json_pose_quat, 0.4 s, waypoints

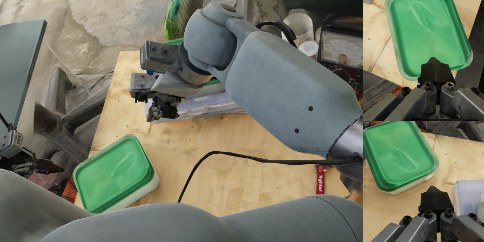R 366 6 158, -9 66 -75, 98 21 7, 0. L 250 205 141, 13 -61 -78, -92 -37 14, 0. Camera 12 -348 830, 43 35 -83, 16 -94 -31
{"right": {"position": [0.366, 0.006, 0.158], "rotation": [0.254, -0.577, -0.735, -0.250], "gripper": 0.000}, "left": {"position": [0.250, 0.205, 0.141], "rotation": [0.236, 0.793, -0.511, 0.234], "gripper": 0.000}}

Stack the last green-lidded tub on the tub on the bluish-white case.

{"right": {"position": [0.349, 0.021, 0.092], "rotation": [0.271, -0.543, -0.755, -0.250]}, "left": {"position": [0.200, 0.228, 0.092], "rotation": [0.250, 0.790, -0.509, 0.233]}}
